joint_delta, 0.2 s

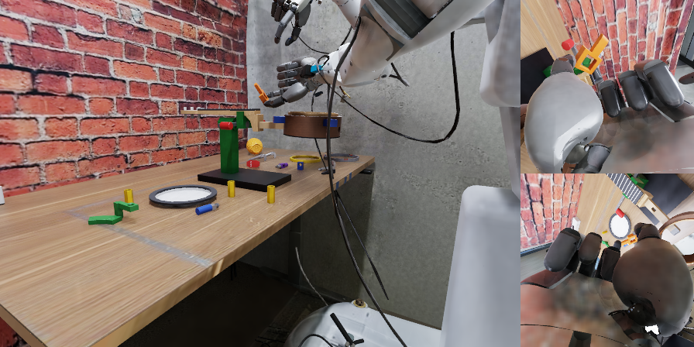R joints 26 -44 -55 -113 -12 44 61, 454 22 430, 57 -8 -81, -17 -99 -1, 34, tips -65 -142 229, -63 -186 229, -30 -140 134, -6 -137 139, 10 -146 127. L joints 53 74 45 -151 125 11 -33, 456 107 267, 87 40 -28, 49 -74 46, 33, tips -61 149 218, -60 194 219, -28 153 120, -7 157 116, 12 161 110. Camera 28 820 242, 52 -83 -22, -85 -53 0

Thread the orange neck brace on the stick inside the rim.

Rm500500500 L465515494499517450550467t500500500i500500500
